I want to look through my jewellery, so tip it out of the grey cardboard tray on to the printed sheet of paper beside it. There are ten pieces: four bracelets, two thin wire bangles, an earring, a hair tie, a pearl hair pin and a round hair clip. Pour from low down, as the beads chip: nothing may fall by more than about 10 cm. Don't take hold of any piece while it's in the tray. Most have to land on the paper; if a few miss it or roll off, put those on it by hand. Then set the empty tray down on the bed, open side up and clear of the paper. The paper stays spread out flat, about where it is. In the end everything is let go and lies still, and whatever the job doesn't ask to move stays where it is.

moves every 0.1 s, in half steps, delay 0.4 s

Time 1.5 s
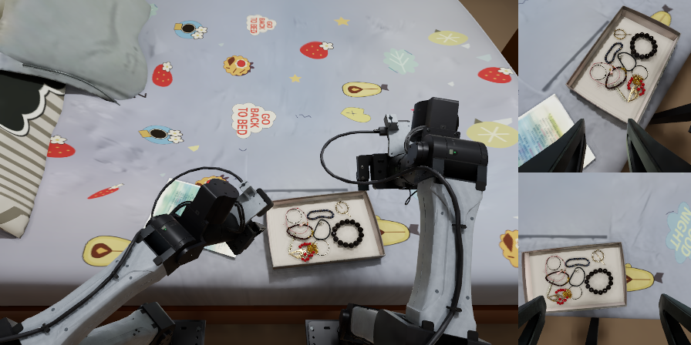C556 R566640346499588548600499503098 L503666329560569541558498419038

L575560466510558497500
L557542472505542497500
L549532477503528498500
L533512481502516496500
L520500486502510496500
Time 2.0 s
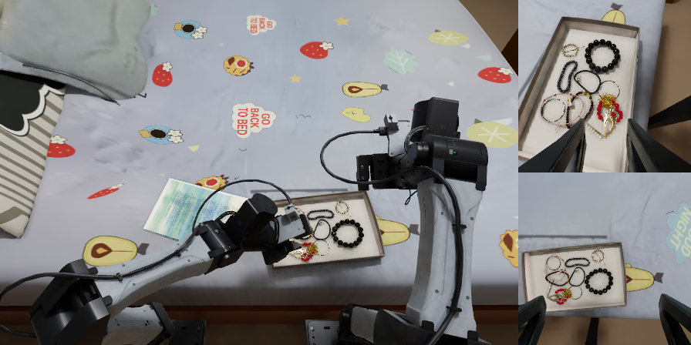C556 R566640346499588548600499503098 L525682325574564523526504404038

L513490490502508496500
L509490492501506497500
L509490492501506497500
L509490492501506497500
L509490492501506497500
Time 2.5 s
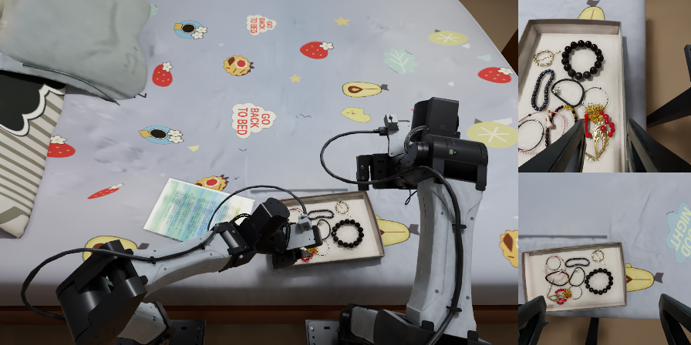C556 R566640346499588548600499503098 L531688323576563514515505401038

L508492498
L506492499
L505492501
L505492504
L502494503
hold
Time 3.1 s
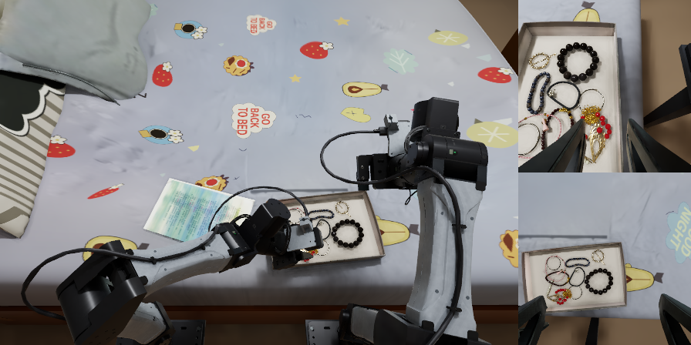C556 R566640346499588548600499503098 L532688322577563512512505401038

hold
hold
L513510490
L527518480
L547538473501500497500
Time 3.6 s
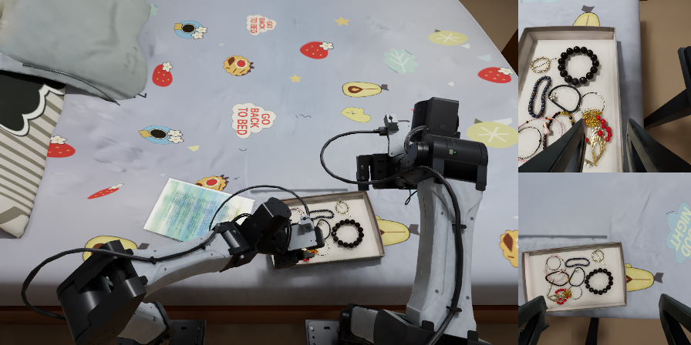C556 R566640346499588548600499503098 L533687322577562512511505401038

L556552477
L546568487498494504500
L534574494497492506500
L526560506499490503500
L522550510498490501500
L516544512498490501500
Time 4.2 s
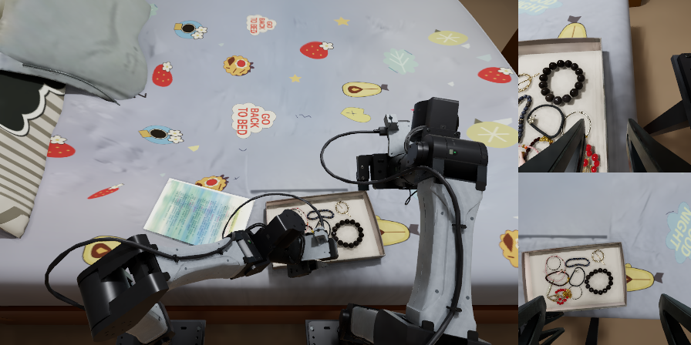C556 R566640346499588548600499503098 L542692317580560509506507400038

L513540511498492501500
L510530510500492500500
L508524509500494500500
L505514509500494500500
L504506507500494500500
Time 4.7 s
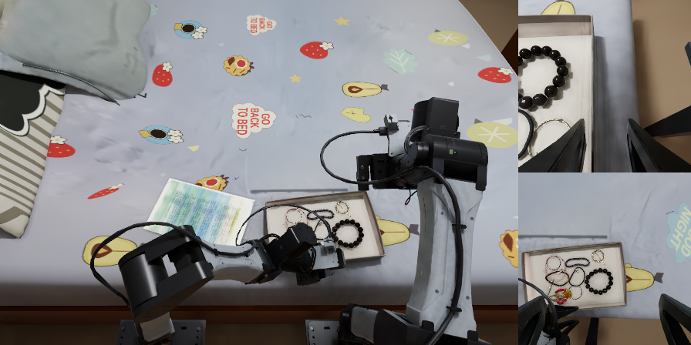C556 R566640346499588548600499503098 L548704316578561509507506400038

L503498505502494499500
L501498506501494497500
L501498506501494497500
L500500507500494500500
L496504505
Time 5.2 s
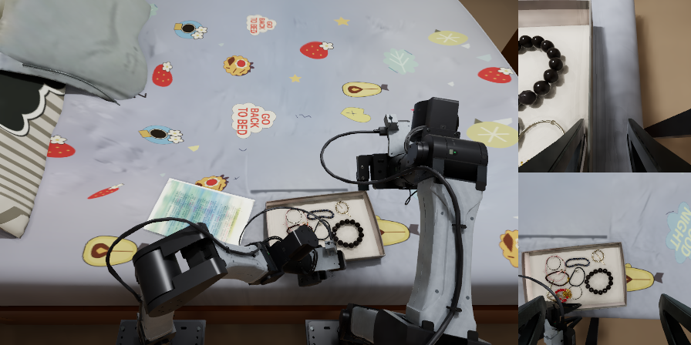C556 R566640346499588548600499503098 L549708317578562510507506400038

L497504502
L498504501
hold
hold
hold
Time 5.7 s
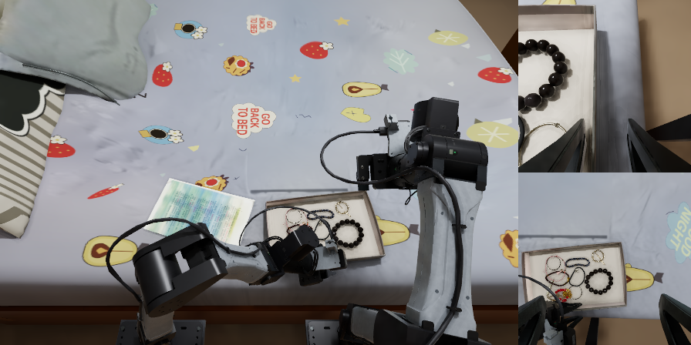C556 R566640346499588548600499503098 L549707318578561511509507401038

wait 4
L499500505500500500462
L497500511500500500462
L497478511500500500487
L498458504
L486424508
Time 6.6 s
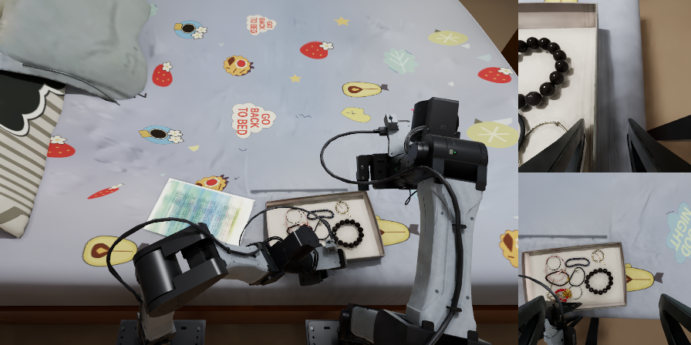C556 R566640346499588548600499503098 L549708318578561512510507401026

L476394511497502495500
L452370525500500496498
L439354542505500493498
L414352554511500491498
L400354560516502491498
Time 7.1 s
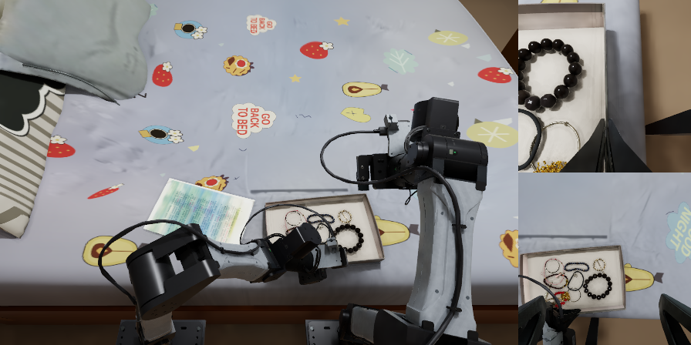C556 R566640346499588548600499503098 L547705317574566511509505401002

L386368554518506492498
L380382548520510491498
L374398542522514490498
L370408538523516492498
L370418535526518492498
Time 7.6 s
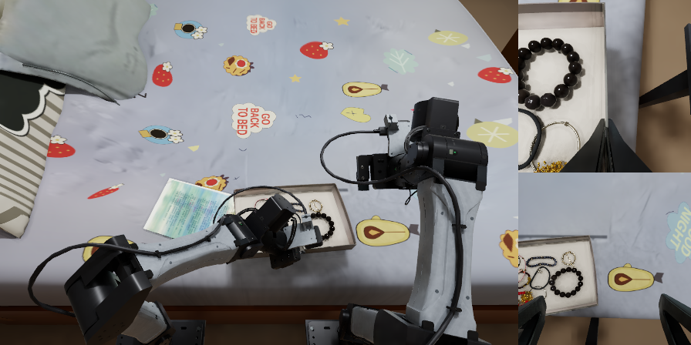C556 R566640346499588548600499503098 L525690323565576508516497401002

L371426533527520491498
L378436529530520492498
L381444527531522494498
L384454523532524495498
L384464523533524497498
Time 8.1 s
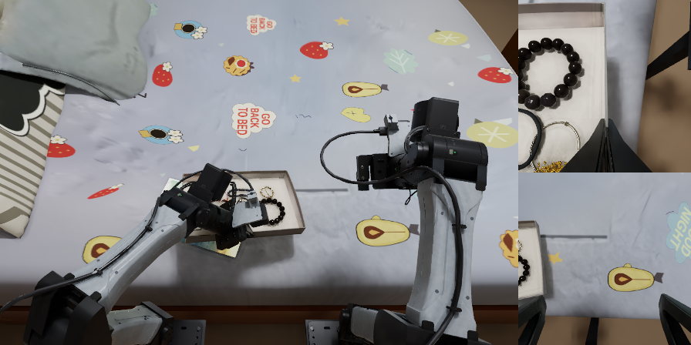C556 R566640346499588548600499503098 L493682329558581506520493402002

L379484521531522501498
L369496517528522505498
L379506514526520508498
L389514511526520513498
L422512508522520515498
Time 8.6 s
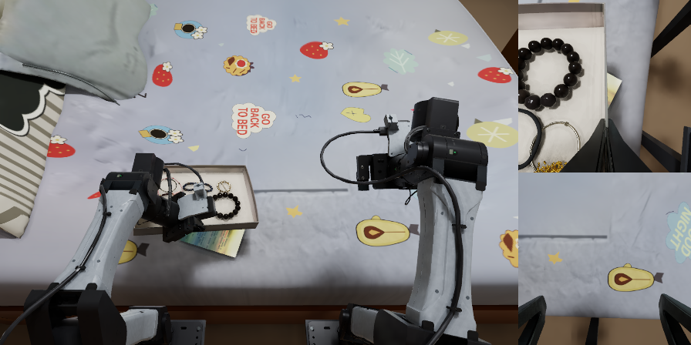C556 R566640346499588548600499503098 L464679331555583507521494402002

L444508507519516512498
L471496510518512508498
L485488513515508503498
L494484513515506498498
L496484514515504498498
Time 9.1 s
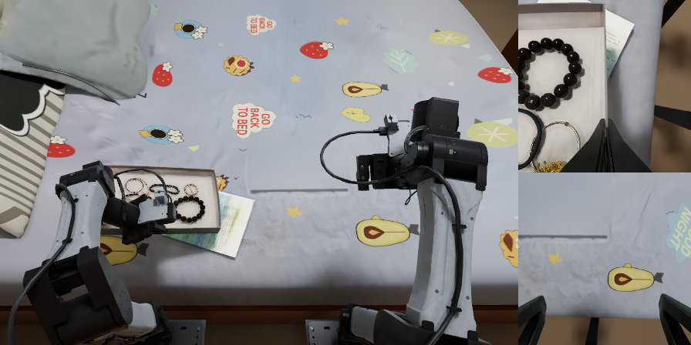C556 R566640346499588548600499503098 L441684331549587507517498401002

L497482515515502498498
L497482515514502496498
L499482514514500496498
L503484512511500496498
L504488507507500496498
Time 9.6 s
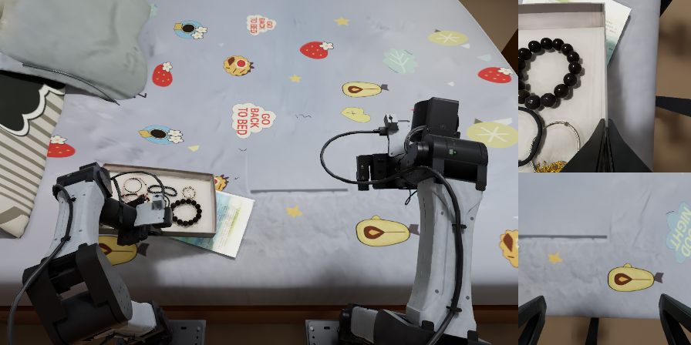C556 R566640346499588548600499503098 L438686330547588505512500401002

L505490504
L503494501
L502496499
hold
hold
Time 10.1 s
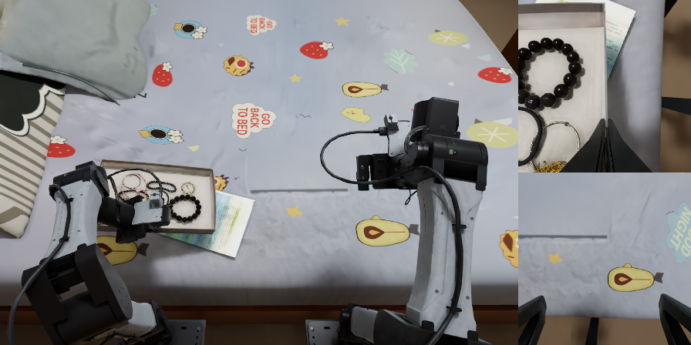C556 R566640346499588548600499503098 L438684332548587509512504401002

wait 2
L494492506498506508498
L490484515496512516498
L482478524493518527498
L478484526487522533498
L473486525482524538498
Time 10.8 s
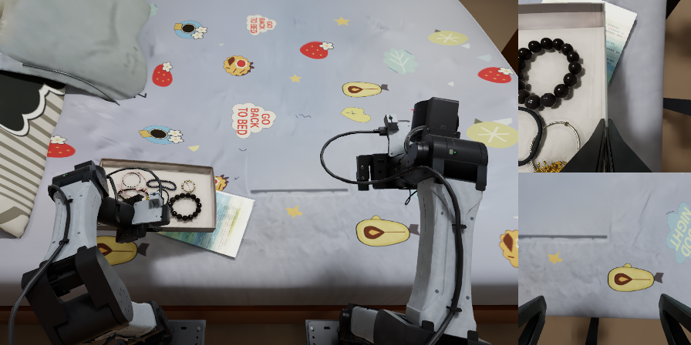C556 R566640346499588548600499503098 L438683332548587511512506401002

L467482526481524543498
L462484526485522546498
L459488526488520548498
L457494518491518549498
L456498516492516551498
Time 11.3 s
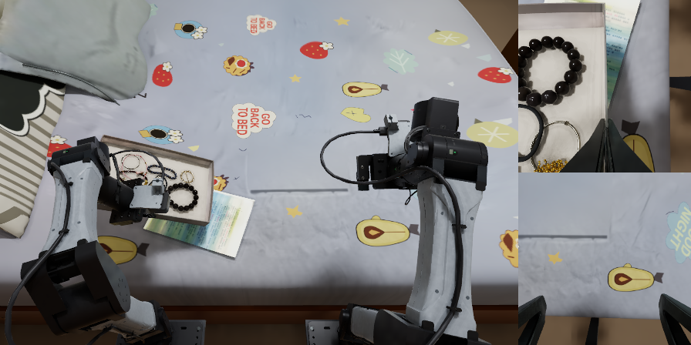C556 R566640346499588548600499503098 L435675339534594506500506400002

L456500512495514551498
L457502513498514552498
L460502511500514553498
L462498510503514554498
L469498502505512553498
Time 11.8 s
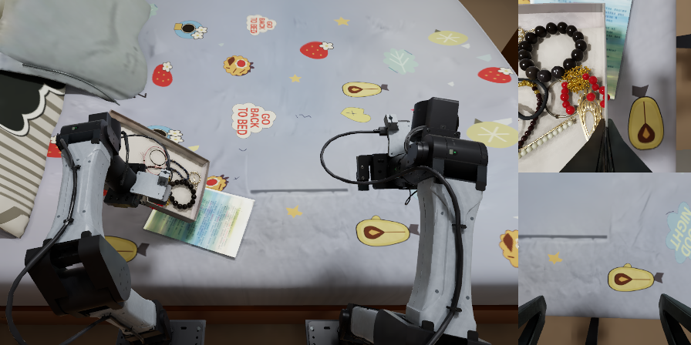C556 R566640346499588548600499503098 L429670344509600503487504401002

L471498494504512551498
L477500488503510549498
L480502489504510546498
L484504488504508544498
L486502487505508541498
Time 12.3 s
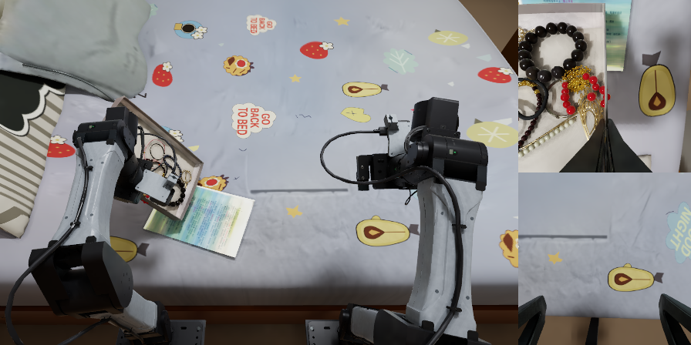C556 R566640346499588548600499503098 L426669348484598509476505403002

L488504486504508539498
L489502488504506539498
L489502488505506536498
L490500490507506535498
L490498490507504535498
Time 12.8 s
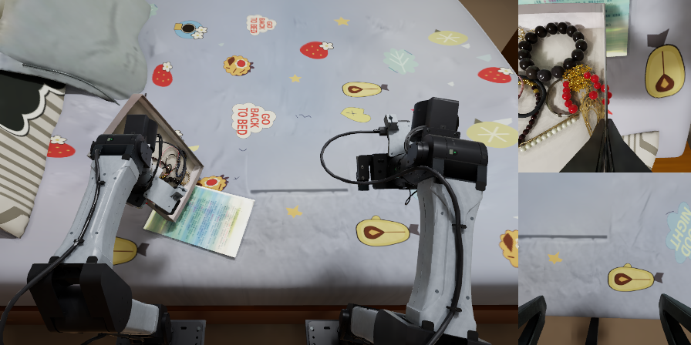C556 R566640346499588548600499503098 L427669348468593518465506407002

L491496489507504535498
L491498489508504537498
L491498489509504536498
L490496487512504537498
L490496487513504539498
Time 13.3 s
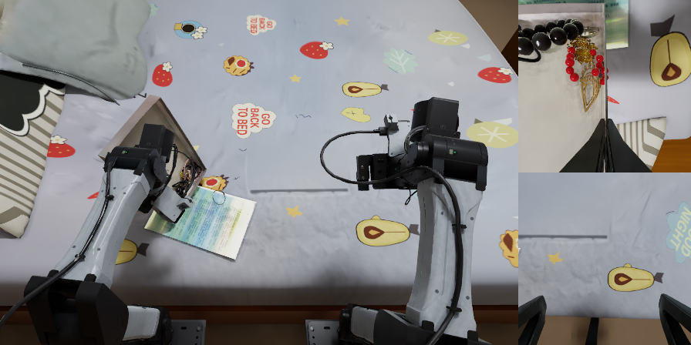C556 R566640346499588548600499503098 L429668347459587526456506410002

L493496483514506540498
L493496483516506544498
L493496481520508546498
L495494480522508550498
L495494475525508552498
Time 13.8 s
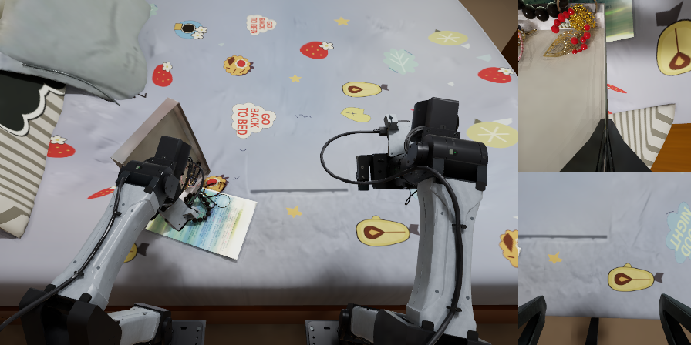C556 R566640346499588548600499503098 L432668346451579536448507415002

L494494473531508554498
L492492470536508555498
L490490467539506556498
L491488464542504557498
L491486464544500556498
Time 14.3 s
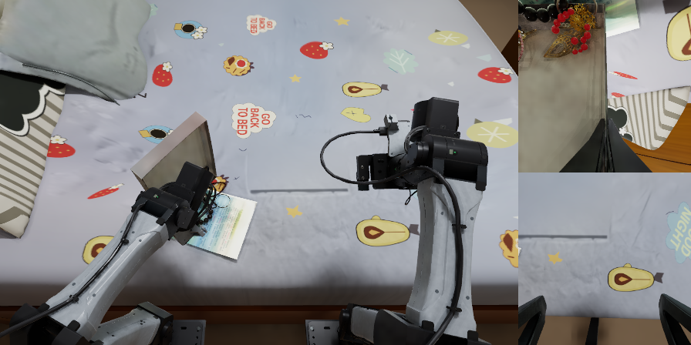C556 R566640346499588548600499503098 L437669343445565552435506424002

L488478468546498547498
L487470473549498541498
L485462478548496535498
L486456483543496531498
L486452487537496525498
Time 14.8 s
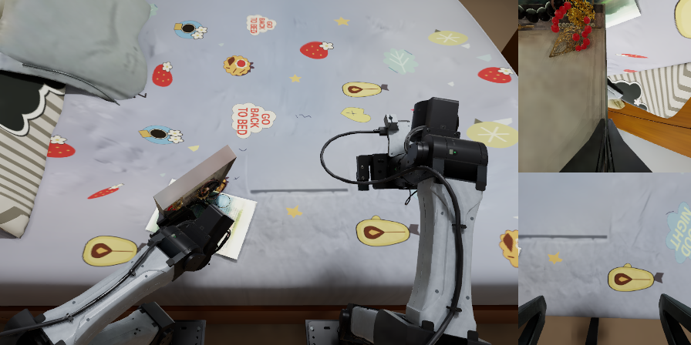C556 R566640346499588548600499503098 L441672337441542569424501434002

L486454487530496524498
L487458489525496523498
L491462492519496521498
L492466493517496518498
L494468497520496514498
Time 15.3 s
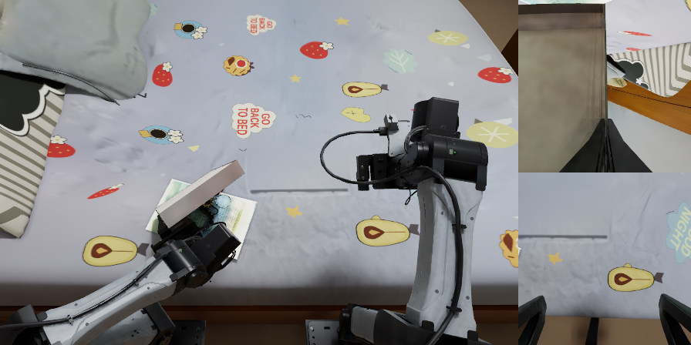C556 R566640346499588548600499503098 L441669334439525575423504437002

L497468499521496513498
L496468498521496513498
L496470498520496514498
L497470499521496513498
L498472501519496512498
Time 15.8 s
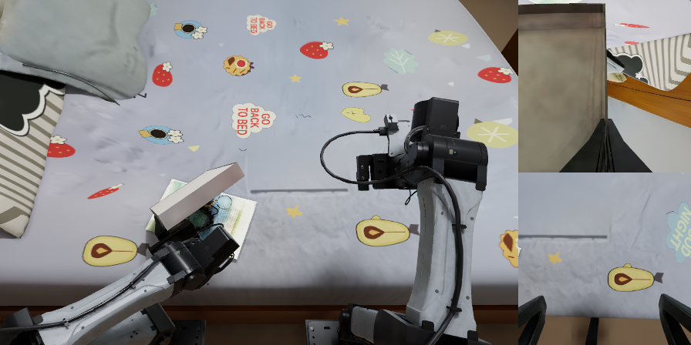C556 R566640346499588548600499503098 L440667333438522575423501436002

L496476500514496513498
L496480498510498510498
L496484498508498507498
L497490499505498504498
L498496501
